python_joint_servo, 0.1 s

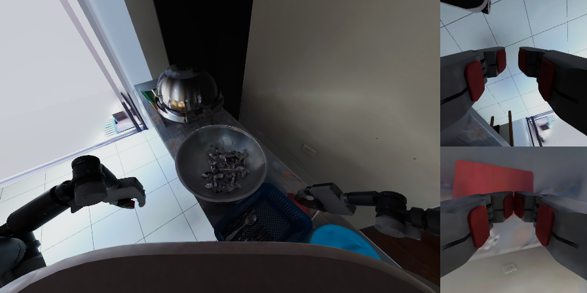R joints -95 28 -147 98 25 -20 102, 389 -445 14, 33 26 -91, 66 62 42, 14. L joints -101 -67 142 -121 -17 111 108, 330 416 111, 6 11 -99, -21 97 9, 27. Torso joints 208. Base. Head 0 50. Camera 78 0 872, 63 0 -77, 0 -100 0
right.servo_j([-1.653, 0.484, -2.574, 1.718, 0.433, -0.357, 1.778])
right.gripper.move(0.014)
left.servo_j([-1.762, -1.161, 2.484, -2.107, -0.300, 1.931, 1.894])
left.gripper.move(0.027)
torso.move(0.208)
base.move(0.000, 0.000, 0.000)
head.move(0.000, 0.878)

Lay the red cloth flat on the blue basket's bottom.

right.servo_j([-1.614, 0.486, -2.592, 1.682, 0.532, -0.339, 1.699])
right.gripper.move(0.015)
left.gripper.move(0.030)
base.move(0.000, 0.000, -0.001)
